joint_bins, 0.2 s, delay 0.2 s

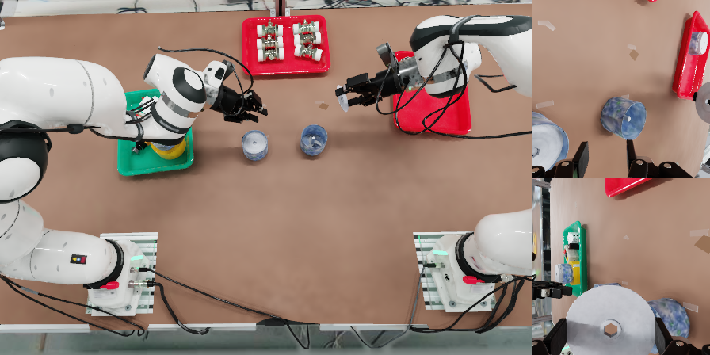R joints -12 11 33 -134 78 133 -45, 464 -180 189, 0 83 -55, 4 -55 -83, 83. L joints -6 15 -33 -129 -75 150 20, 426 72 170, -1 -72 -69, 14 -69 72, 41. Camera -62 34 1051, 31 2 -95, -2 -100 -3

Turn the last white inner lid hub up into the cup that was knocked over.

133 151 137 139 158 116 102 206 142 150 129 133 107 82 161 115
